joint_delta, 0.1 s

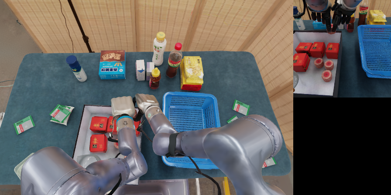R joints 111 -72 -10 -101 25 42 -6, 439 -12 153, -15 69 -71, 98 3 -18, 40, tips -19 88 117, -36 125 135, -34 80 85, -48 80 71, -62 79 58. L joints -132 -87 9 -92 -59 56 36, 439 7 154, 0 -15 -99, 100 2 0, 39, tips -7 89 121, 8 124 142, 19 78 94, 34 77 79, 51 79 68. Camera 199 -22 831, 41 -7 -91, -12 -99 2

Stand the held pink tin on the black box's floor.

R501499500500501501500517t499498503i500505501 L500500500500501499499461t500500500m500500500
